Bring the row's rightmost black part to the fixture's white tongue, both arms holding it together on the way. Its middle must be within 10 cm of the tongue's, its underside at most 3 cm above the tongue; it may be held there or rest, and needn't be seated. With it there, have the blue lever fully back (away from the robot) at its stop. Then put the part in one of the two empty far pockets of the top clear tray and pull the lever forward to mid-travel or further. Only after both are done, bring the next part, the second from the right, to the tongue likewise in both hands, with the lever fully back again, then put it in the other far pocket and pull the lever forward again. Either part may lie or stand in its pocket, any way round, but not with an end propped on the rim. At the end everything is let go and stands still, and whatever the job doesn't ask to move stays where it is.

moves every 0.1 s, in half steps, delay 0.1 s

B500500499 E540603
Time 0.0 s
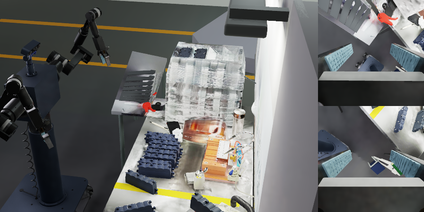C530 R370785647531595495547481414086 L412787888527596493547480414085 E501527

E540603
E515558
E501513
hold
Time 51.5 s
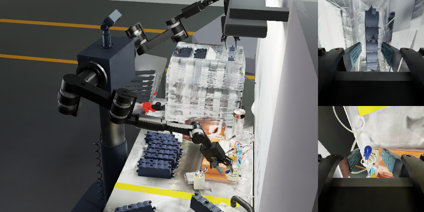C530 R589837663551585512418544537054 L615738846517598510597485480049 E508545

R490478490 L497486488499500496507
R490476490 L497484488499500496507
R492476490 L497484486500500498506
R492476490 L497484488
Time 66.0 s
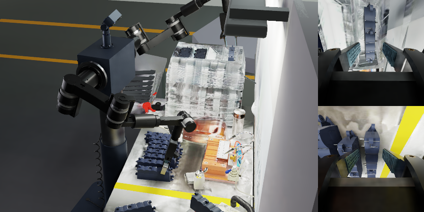C530 R506848679474597504485500401057 L614731840521597510596481481054 E508545

R484518502
R486524503
R488522503
R492512502500502500495
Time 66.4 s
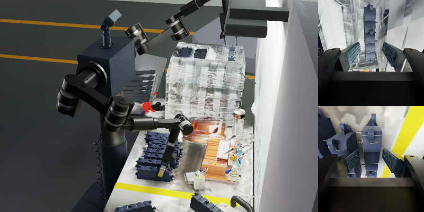C530 R503852680474597504485500401057 L614731840521597510596481481054 E508545

R498504498500502500495
R500500498500500500495
R500500500500500500491
R500500500500500500491
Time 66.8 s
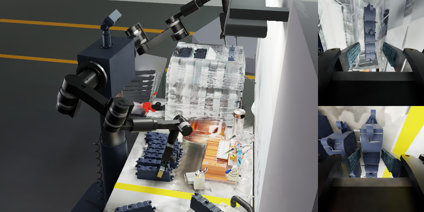C530 R502853680474597504484500401050 L614731840521597510596481481054 E508545

R500498500500500500491
R500498500500500500491
R500500500500500500495
R500500500500500500491
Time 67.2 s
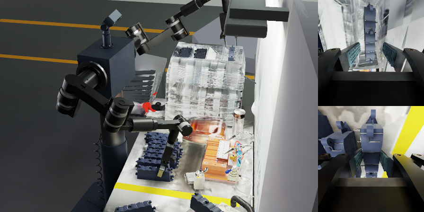C530 R502853680474596504484500401036 L614731840521597510596481481054 E508545

R500500500500500500491
R500500500500500500495
R500500500500500500495
R500488500500500500495
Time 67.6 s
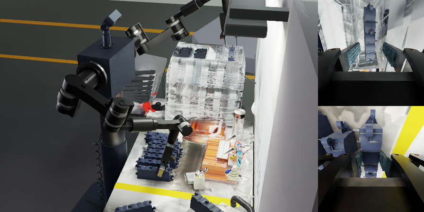C530 R502853680474596504484500401034 L614731840521597510596481481054 E508545

R500474500500500500506
R502470500
R502474500
R500474500
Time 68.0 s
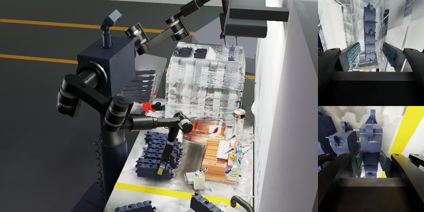C530 R502849680474597504484500401034 L614731840521597510596481481054 E508545

R500472500
R502472500
R502474500
R500472500
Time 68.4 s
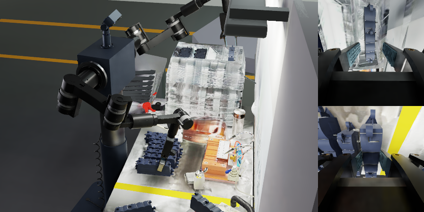C530 R502843680474597504484500401034 L614731840521597510596481481054 E508545

R500470500
R502470500
R500474498
R500474500
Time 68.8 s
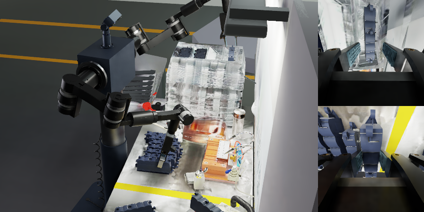C530 R502837680474597504484500401034 L614731840521597510596481481054 E508545

R500472500
R502472500
R502472500
R500472500
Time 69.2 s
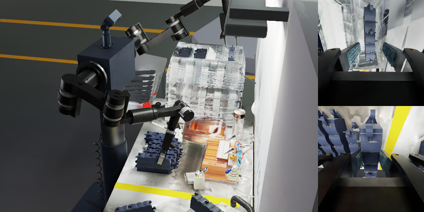C530 R502832680474597504484500401034 L614731840521597510596481481054 E508545

R500474500
R502486500
R502496500
hold
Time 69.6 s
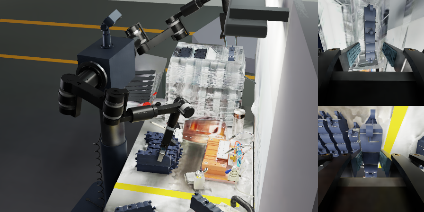C530 R502828680474597504484500401034 L614731840521597510596481481054 E508545

hold
R508498507502516500500 L492498492
R515498513504532499500 L486500483
R518500515503536497500 L483500479
R516500515502536498500 L484498481
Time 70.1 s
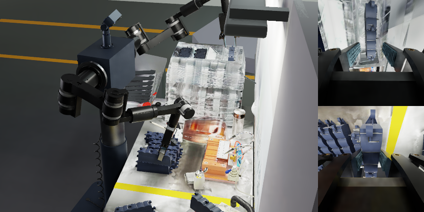C530 R504827682476597509469501405034 L612731838521597510596481481054 E508545

R514498515502534500500 L484498481
R514498517504536499500 L483500479
R514498517503536497500 L483500479
R512500516503534497500 L484500481
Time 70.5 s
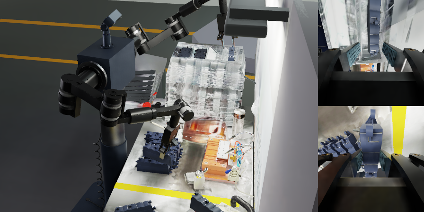C530 R508827685481597517444503417034 L609731834521597510596481481054 E508545

R512500518504534499500 L484500481
R510500518502536500500 L484500481
R510498518502536498500 L483498479
R511498520501534496500 L483498479
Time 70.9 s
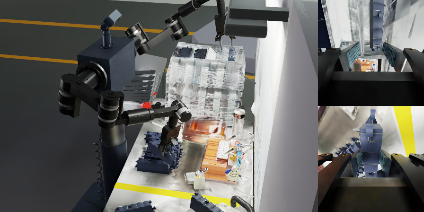C530 R510827689487596523423506436034 L605731829521597510596481481054 E508545

R509500521502534498500 L483500479
R507500521502536498500 L483500479500500502500
R507500523501536496500 L484498481
R509498523501534496500 L484498481
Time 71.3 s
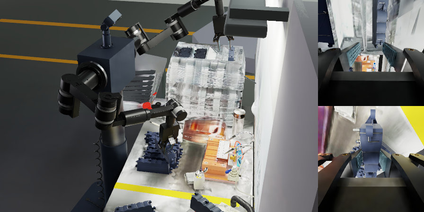C530 R512827694496596527409508460034 L601731825520597510596482481054 E508545

R505498513502518498500 L491500488
R503500514502516498500 L492500490
R506500517500526498500 L489500486
R503500516500518498500 L489500488
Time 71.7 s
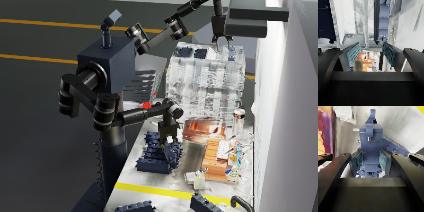C530 R513826698503596527403510478034 L599731822520597510596482481054 E508545

R503500514502516498500 L492498490
R503500516502520498500 L492498490
R505500513500518498500 L491500488
R504500509500510500500 L494500491
